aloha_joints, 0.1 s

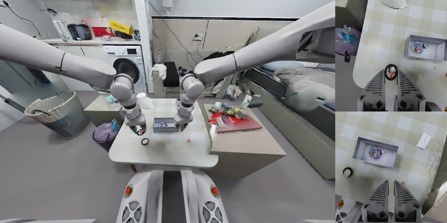R joints 67 -30 -130 -112 168 -25 -51, 434 -57 104, 12 4 -99, 25 -97 0, 20. L joints -82 49 149 -126 -170 12 52, 414 198 112, 13 2 -99, 14 -99 0, 45. Base. Camera 45 24 603, 75 0 -66, 0 -100 0
[-1.423, 0.857, 2.597, -2.205, -2.969, 0.217, 0.912, 0.37, 1.161, -0.524, -2.265, -1.953, 2.935, -0.434, -0.884, 0.17, 0.000, 0.000, 0.000]

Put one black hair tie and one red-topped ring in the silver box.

[-1.423, 0.857, 2.597, -2.205, -2.969, 0.217, 0.912, 0.34, 1.181, -0.522, -2.293, -1.974, 2.937, -0.419, -0.865, 0.17, 0.000, 0.000, 0.000]
